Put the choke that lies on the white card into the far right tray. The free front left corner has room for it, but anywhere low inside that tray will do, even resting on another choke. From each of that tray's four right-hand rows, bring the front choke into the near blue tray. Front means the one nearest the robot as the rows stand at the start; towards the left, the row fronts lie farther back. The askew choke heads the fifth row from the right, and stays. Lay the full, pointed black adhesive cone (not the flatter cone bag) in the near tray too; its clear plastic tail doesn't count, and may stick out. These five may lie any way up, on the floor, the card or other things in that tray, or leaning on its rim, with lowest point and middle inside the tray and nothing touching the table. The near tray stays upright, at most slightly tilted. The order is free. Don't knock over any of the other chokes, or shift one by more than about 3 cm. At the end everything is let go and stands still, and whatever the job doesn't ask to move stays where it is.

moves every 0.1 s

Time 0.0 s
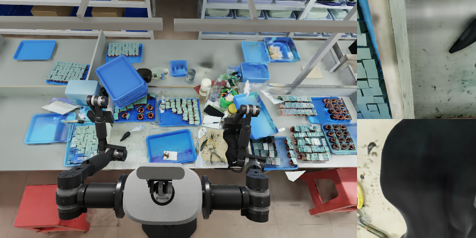C562 R597818397501600500600499499080e609805338 L384805398500600497600500496080e396799349

R493498503501494499460
R488496504502488497460
R478492508505479494475
R469489512507472493495
R465489513507469492500
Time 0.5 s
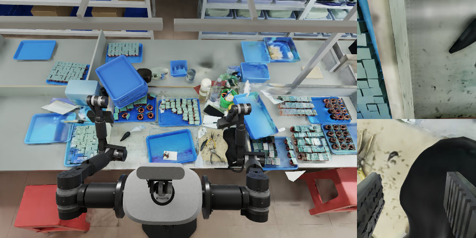C562 R586814402507599510594490534040e609802341 L384805398500600497600500496080e396799349

R463490514508467492500e508485513
R462494514508466492500e510485511
R464498512508466490500
R462502512508467491500
R461505512508467492500
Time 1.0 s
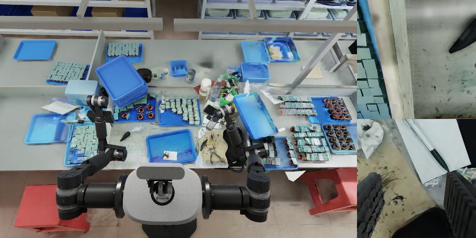C562 R567812409509595529557471577040e611797345 L384805398500600497600500496080e396799349

R461507511507467492500
R461508510507467491500e507488508
R468509509507471492500e511488507
R477510509506475493500
R486517509503487496500
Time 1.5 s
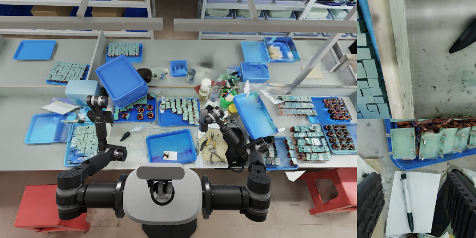C562 R546817416498589545500455589040e614793347 L384805398500600497600500496080e396799349

R492523509
R497523506
R499521505e503500499
R501513502e504497501
R503505499
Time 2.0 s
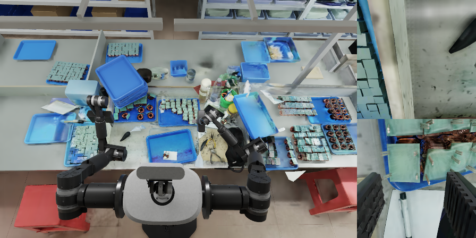C562 R543826419498589545498455589040e613794346 L384805398500600497600500496080e396799349

R503501500
R503501500
R503501499
R502501499
R502501500
R502501500
R503501500
R503501500
R502501500
R502501499
R502501499
R502501500
R502501500
R502501499
R503501499
R503501500
R502501500
R502502499
R502501499
R502501500
R503501500
R503501499
R502501500
R498514499
R495525499
R497518497
R501507497
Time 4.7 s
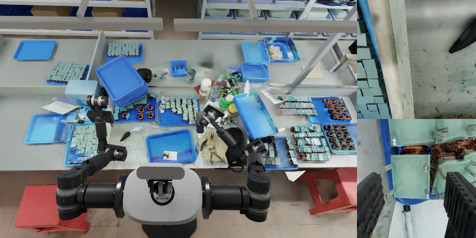C562 R542831420498589546498454589040e612796345 L384805398500600497600500496080e396799349

R502502499
R502501500
R502501500
R502501499
R503501499
R502501499
R502501500
R502502500
R503502499
R503501499
R502501499
R502501499
R502501500
hold
R500511502
R499520504
R500514501
R500505499
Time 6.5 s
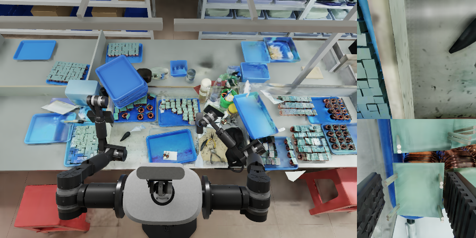C562 R542836421498589546499454589040e612797343 L384805398500600497600500496080e396799349

hold
hold
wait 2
R501500499500500499495
R501500499500500500495
R500500500500500500490
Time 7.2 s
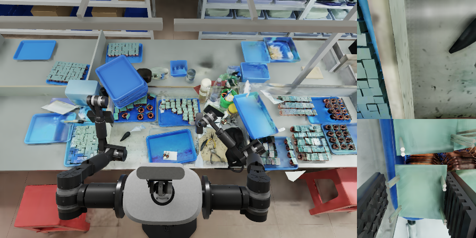C562 R541836421499589546498454589032e612797343 L384805398500600497600500496080e396799349

R500500501500500500490
R500500500500500500490
R501500500500500500490
R500500500500500500495
R500500500500500500495
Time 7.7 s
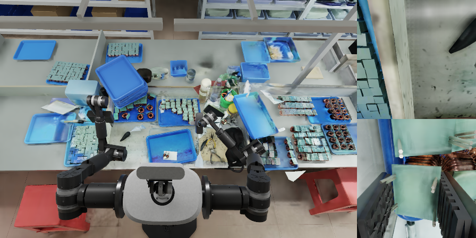C562 R541836421498589546498454589027e612797343 L384805398500600497600500496080e396799349

R500490497500500500495
R501481494500500500505
R500475492498504501500
R501472491496508502500
R492470484490516504500
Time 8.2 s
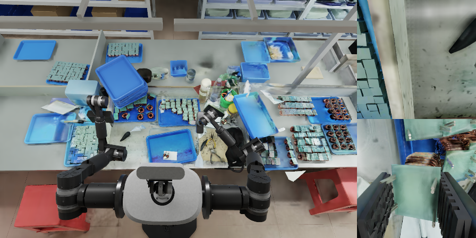C562 R542827415502592539508461592027e608795346 L384805398500600497600500496080e396799349

R484469478484524507500
R468481471482527508500e448494513
R456494466481528508500e442501503
R452499463481527508500
R453501462481528509500
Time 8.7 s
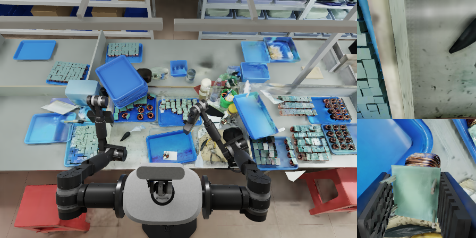C562 R525820398499600505560497580027e583795350 L384805398500600497600500496080e396799349

R467519474487518506500
R480534486493507503500
R493531492497503501500
R499522496
R501516498
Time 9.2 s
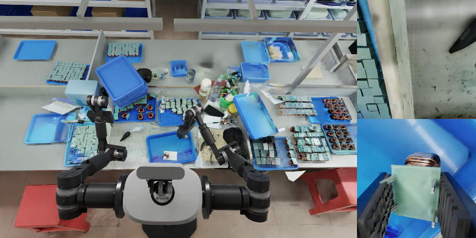C562 R517832392495600496569507572027e575800343 L384805398500600497600500496080e396799349

R501512499
R501506500
hold
hold
hold
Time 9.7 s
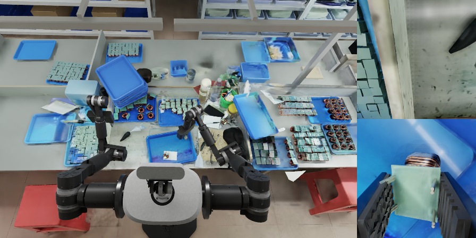C562 R517835392495600495569507572027e575801342 L384805398500600497600500496080e396799349

R500500500500500500519
R500500500500500500519
R500500500500500500508
hold
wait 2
R500489500
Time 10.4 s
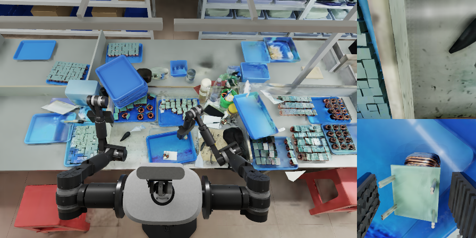C562 R517834392495600495569507572046e575801342 L384805398500600497600500496080e396799349

R500477500500501500500
R503463505505515501500
R505452510509528501500
R517469528510531502500
R529487545511532502500
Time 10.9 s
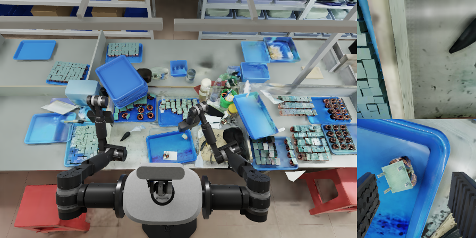C562 R523818400494599509592501539046e573799344 L384805398500600497600500496080e396799349

R534497546509531501500
R532501543508529501500
R519511529505517501500
R508520517502506500500
R502522509
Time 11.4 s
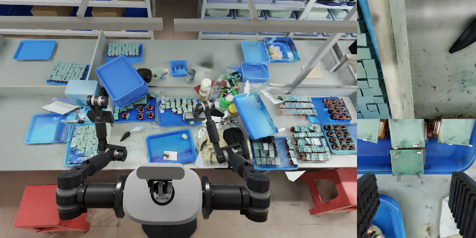C562 R533822418498598522600500506046e576800344 L384805398500600497600500496080e396799349

R498521505
R498512502
R500503499
hold
hold
R496510502
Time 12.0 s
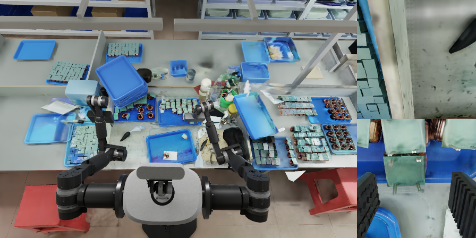C562 R533827419499598522600500505046e576801343 L384805398500600497600500496080e396799349

R492519503
R495514500
R498504499
hold
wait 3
R499508502
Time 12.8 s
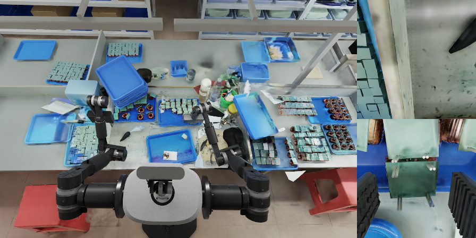C562 R532832419499598521600500505046e575802342 L384805398500600497600500496080e396799349

R497517504
R498512501
R500503499
hold
hold
R500500500500500500495
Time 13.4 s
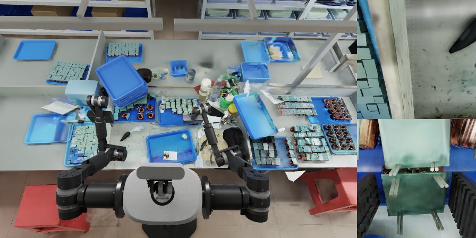C562 R531836421499598521600500505044e575803341 L384805398500600497600500496080e396799349

R500500500500500500495
R500500500500500500490
R500500500500500500490
R500500500500500500490
R500500500500500500495
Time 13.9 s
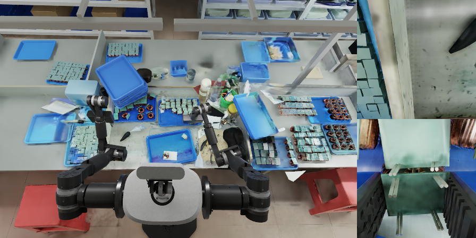C562 R531836421499598521600500505035e575803341 L384805398500600497600500496080e396799349

R500500500500500500495
R500492497500500500495
R500483494500500500505
R500476493499500500500
R500473492497500500500
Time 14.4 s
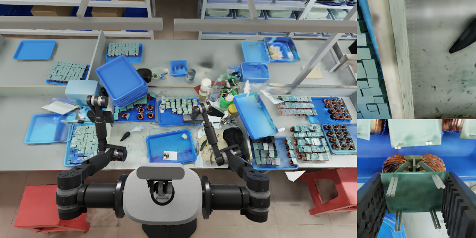C562 R531830417499598519600500505034e573801342 L384805398500600497600500496080e396799349

R496463489493500500500
R493454485489500500500
R476468476488500500500
R461486468487500499500
R454496463486499500500
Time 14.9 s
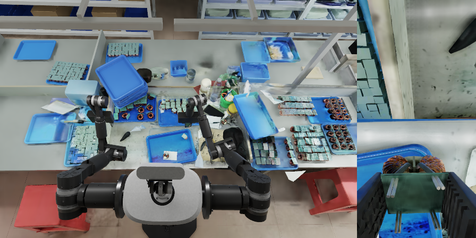C562 R520816404500600496600500504034e562791348 L384805398500600497600500496080e396799349

R452499462487499500500e471487498
R456510465488499500500e478492496
R463522470489499499500
R479533482494500499500
R493540493
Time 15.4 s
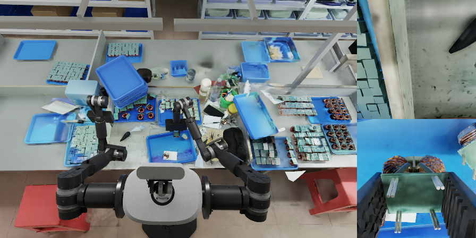C562 R502825390500598480600501505034e552789345 L384805398500600497600500496080e396799349

R500532497e513510497
R501521498e514505502
R503514500
R502511500
R501506500
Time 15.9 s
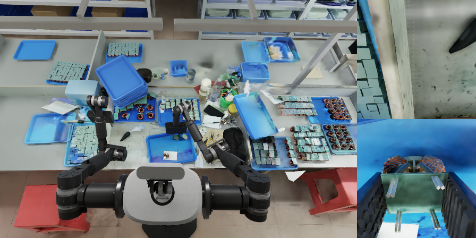C562 R502835390501598480600500505034e555792344 L384805398500600497600500496080e396799349

Re505500503
Re505499503
hold
hold
hold
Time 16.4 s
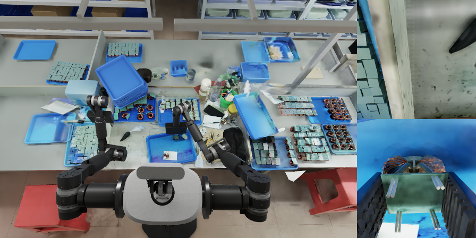C562 R502835390501598479600501505034e556792345 L384805398500600497600500496080e396799349

R500500500500500500514
R500501500500500500506
hold
hold
hold
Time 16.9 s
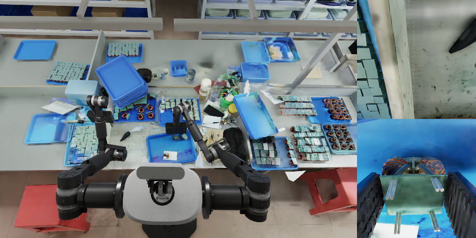C562 R502835390501598479600500505040e556792345 L384805398500600497600500496080e396799349

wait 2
R500489500
R500479500
R501464504508503500500
R503452508515507500500
R517468526518508499500e522497512
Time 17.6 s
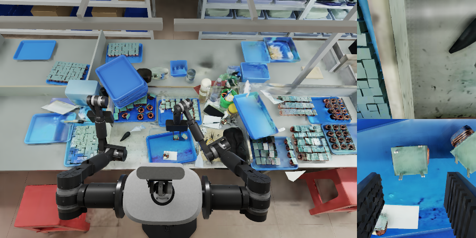C562 R504820392500600493600500498040e558791347 L384805398500600497600500496080e396799349

R529486543519508499500e535498515
R538495550518508498500
R539498549516508498500
R532502543514508499500
R525505536513507499500
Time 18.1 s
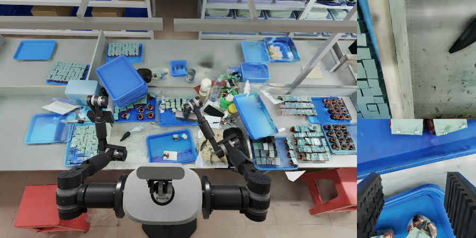C562 R521818417504597524598500483040e573791351 L384805398500600497600500496080e396799349

R512514524507504499500
R500521516
R496521510
R494518506
R496510502
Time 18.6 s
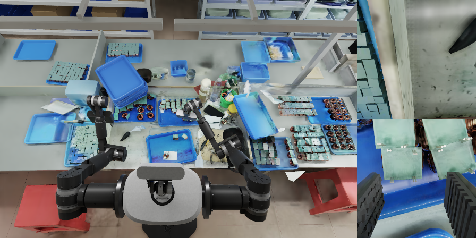C562 R521826425505596528598500480040e574793350 L384805398500600497600500496080e396799349

R499502499
hold
hold
R495509501
R491519503
R494513500
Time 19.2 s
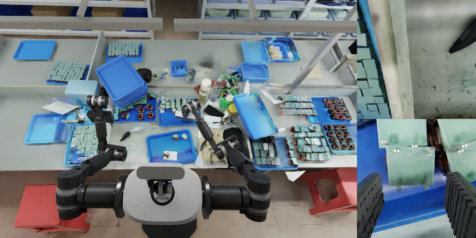C562 R519831425505596528598500480040e573793349 L384805398500600497600500496080e396799349

R498503498
hold
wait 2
R499508503
R498515506
R499510503
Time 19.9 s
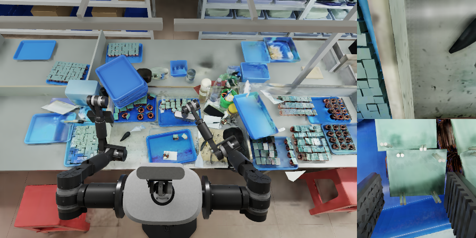C562 R519835427505596528598501480040e572794349 L384805398500600497600500496080e396799349

R500503500
hold
hold
R500500500500500500495
R500500500500500500495
R500500500500499500490
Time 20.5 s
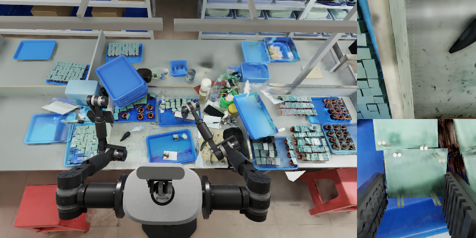C562 R519835427505596527598500480035e572794349 L384805398500600497600500496080e396799349

R500500500500500500490
R500500500500500500490
R500500500500500500495
R500500500500500500495
R498490498500500500495
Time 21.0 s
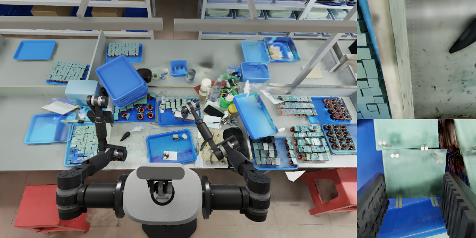C562 R519835426505596527598500480034e572793349 L384805398500600497600500496080e396799349

R497480496500500500505
R496472494
R495467494
R487461485
R480456475
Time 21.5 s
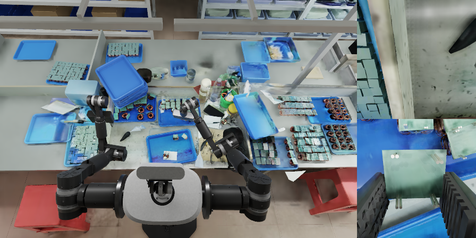C562 R515819419506596526598500480034e568790351 L384805398500600497600500496080e396799349

R470473464
R462492455
R459500451e479505487
R458502449e479503487
R461507452
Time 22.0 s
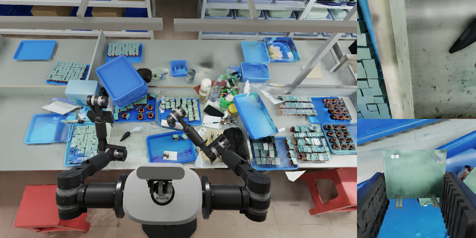C562 R498814399506596527598500480034e559791347 L384805398500600497600500496080e396799349

R461513452
R475530469
R488545486e508515487
R499539494e513510496
R503526498
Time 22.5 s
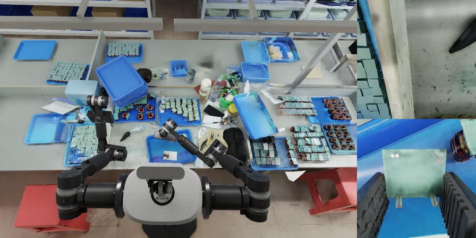C562 R486830385505596527598501481034e556797338 L384805398500600497600500496080e396799349

R502517500
R501513499
R500506500
Re503497505
Re503497505
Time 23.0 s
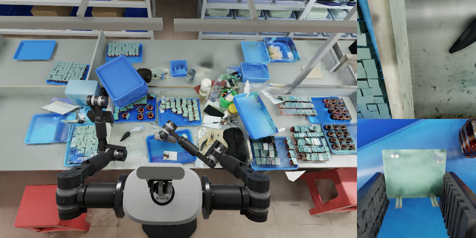C562 R486835385505596527598501481034e557798338 L384805398500600497600500496080e396799349

hold
hold
hold
R501500500500500500522
R501500500500500500522
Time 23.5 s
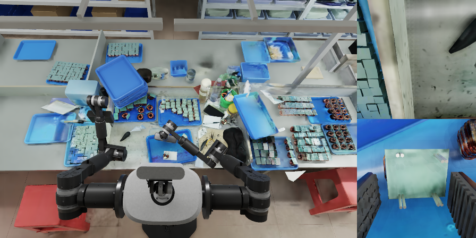C562 R487835385505596527598500481050e557798338 L384805398500600497600500496080e396799349

R500500500500500500511
hold
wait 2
R500490500
R500479500
R498467492494501502500
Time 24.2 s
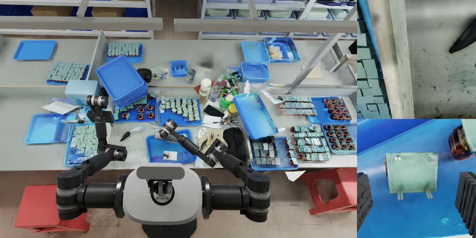C562 R487830384505597525598500480055e557797339 L384805398500600497600500496080e396799349

R497460483488502503500
R495476465488503504500e490493502
R494495447488503504500e495507490
R496507451489502502500
R495512459490501502500
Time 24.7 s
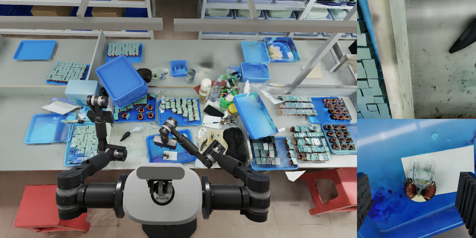C562 R485822366501600505597500476055e552796338 L384805398500600497600500496080e396799349

R497516476495500501500
R499518491
R500511497e508502503
R501504498e506499506
R502501501
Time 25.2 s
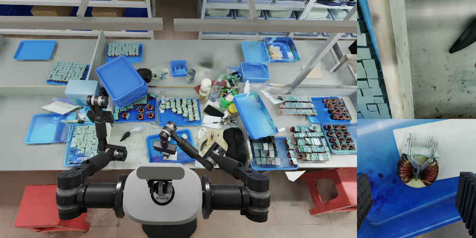C562 R484828358500600500597500476055e554800334 L384805398500600497600500496080e396799349

hold
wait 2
R500507499500506500500
R501514498500511500500
R501517497499507500500
R501517497499503500500e509505499
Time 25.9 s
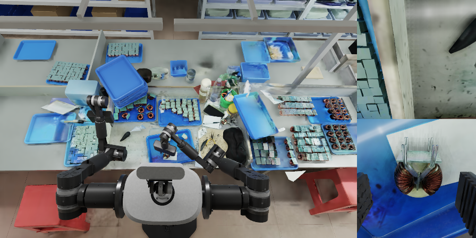C562 R484833358500600500594500466055e555802332 L384805398500600497600500496080e396799349

R501517498e511503502
R502518500
R501516500
R501515499
R501509499
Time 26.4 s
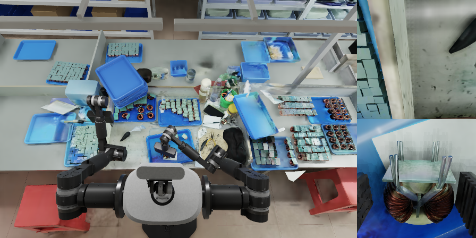C562 R484841358500600500593500464055e558804331 L384805398500600497600500496080e396799349

R501503499e504499503
Re503498504
hold
hold
hold
R500500500500500500495
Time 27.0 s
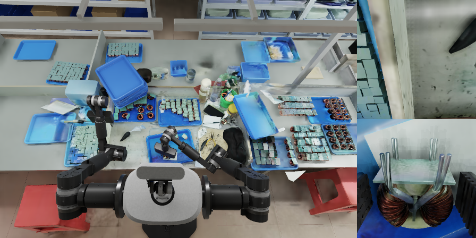C562 R485842358500600500594500465054e559804332 L384805398500600497600500496080e396799349

R500500500500500500495
R500500500500500500490
R500500500500500500490
R500500500500500500490
R500500500500500500490
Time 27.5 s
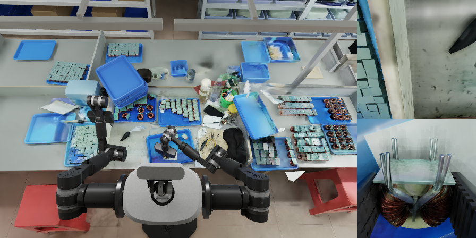C562 R485842358500600500594500465041e559804332 L384805398500600497600500496080e396799349

R500500500500500500490
R500500500500500500495
R500500500500500500495
R500489500500500500495
R500478500500500500505
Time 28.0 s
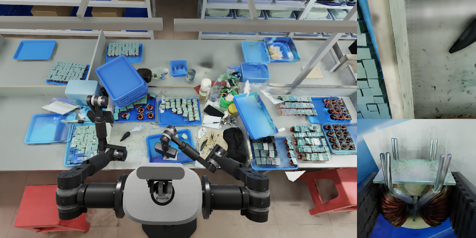C562 R485840357501600499594499465041e558802333 L384805398500600497600500496080e396799349

R499461501
R499448501501499500500
R497452519503498501500
R498460536503498501500e496467533
R500478551502498500500e503467534
